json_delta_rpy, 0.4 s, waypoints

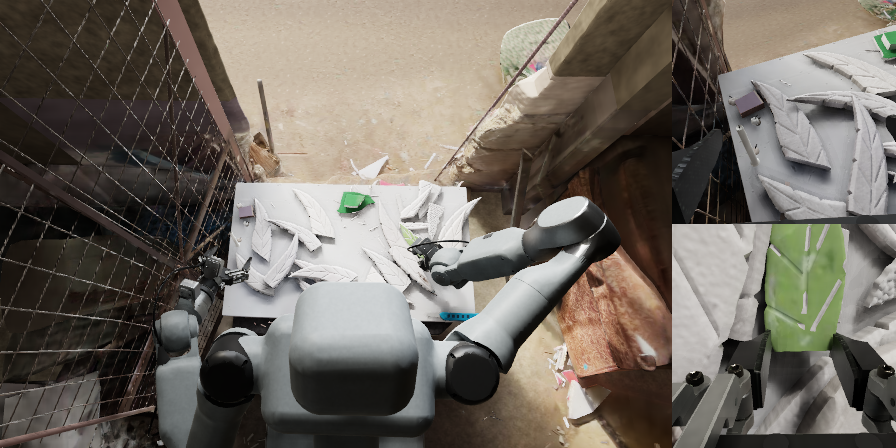R 355 -260 20, 34 -4 -94, 70 -66 28, 40. L 298 323 216, 78 -24 -58, -28 -96 2, 100. Camera 6 13 1389, 31 2 -95, 3 -100 -1

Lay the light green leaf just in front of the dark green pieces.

{"right": {"position": {"x": 1.1, "y": 1.1, "z": 30.1}, "rotation": {"roll": 0.0, "pitch": -0.1, "yaw": 0.2}, "grip": 0.33}}
